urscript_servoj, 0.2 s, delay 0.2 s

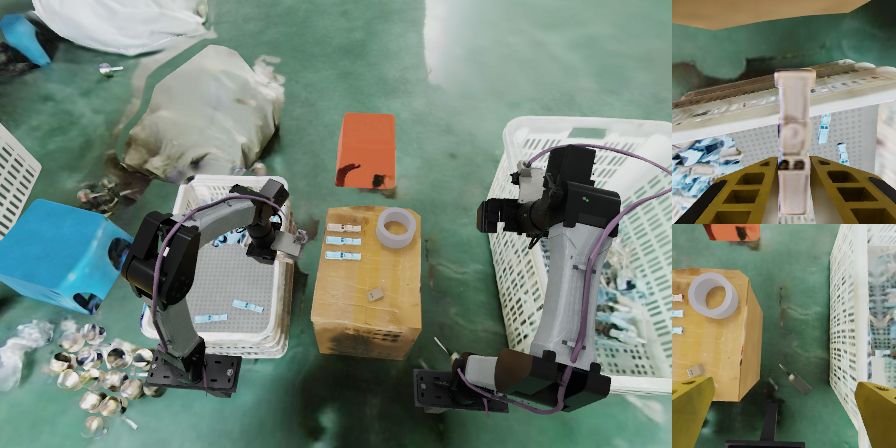R joints -12 77 97 -83 -5 -10, 275 -354 610, 46 0 -89, 0 -100 -1, 94. L joints -23 105 69 -53 4 73, 297 170 348, 0 -7 -100, -99 11 0, 18. Camera -152 -22 1252, 52 2 -85, 7 -100 1
servoj([-0.2077, 1.3456, 1.6927, -1.4523, -0.0950, -0.1807]) # right
rq_move(0) # right
servoj([-0.4096, 1.8319, 1.2107, -0.9233, 0.0684, 1.2698]) # left
rq_move(206) # left

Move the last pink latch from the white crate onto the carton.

servoj([-0.5845, 1.8999, 1.3600, -0.9900, 0.0662, 1.0221]) # left
rq_move(254) # left
